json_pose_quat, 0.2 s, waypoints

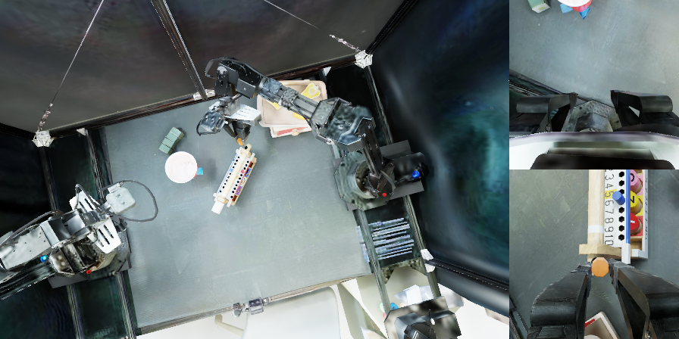R 208 -86 183, -69 7 -72, 54 71 -45, 12. L 74 279 253, 4 -9 -99, -92 -39 0, 39. Camera 41 -83 1002, 9 -3 -100, -25 -97 0
{"right": {"position": [0.208, -0.086, 0.183], "rotation": [0.357, -0.365, -0.853, 0.112], "gripper": 0.012}, "left": {"position": [0.074, 0.279, 0.253], "rotation": [0.027, 0.833, -0.551, 0.044], "gripper": 0.039}}

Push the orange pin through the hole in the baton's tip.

{"right": {"position": [0.207, -0.087, 0.183], "rotation": [0.355, -0.360, -0.857, 0.096], "gripper": 0.000}, "left": {"gripper": 0.040}}
